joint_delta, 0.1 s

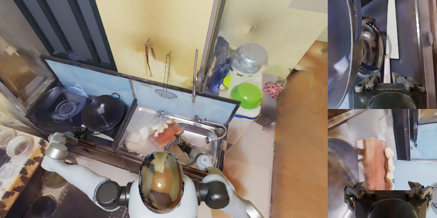R joints -87 51 12 118 -65 6 -17, 420 -100 216, 74 54 -41, 33 24 91, 102. L joints 166 28 -59 -44 -4 -41 -17, 565 584 143, 59 -33 -74, -66 32 -68, 29. Camera -122 -12 1498, 53 -1 -85, -4 -100 -2

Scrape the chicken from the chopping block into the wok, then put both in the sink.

L505503500504496500500499
